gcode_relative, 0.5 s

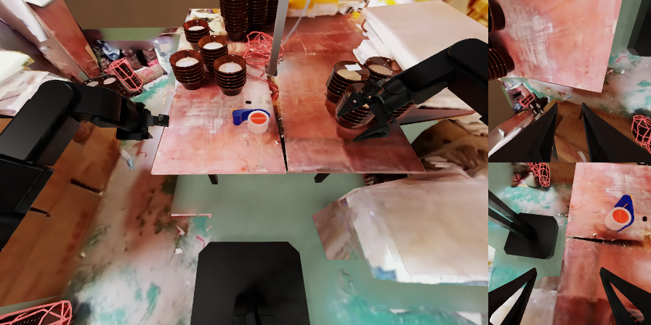R 556 -284 229, -9 60 -79, 99 14 0, 99. L 568 329 196, 41 -1 -91, -91 1 -41, 38. Base. Camera 217 28 599, 50 0 -87, 0 -100 0

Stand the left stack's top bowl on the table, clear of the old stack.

T2 G91 G1 X0.0 Y0.0 Z0.0 A0.0 B0.0 C0.0 S37.9
M100 (base) 24.8 -0.5 0.0
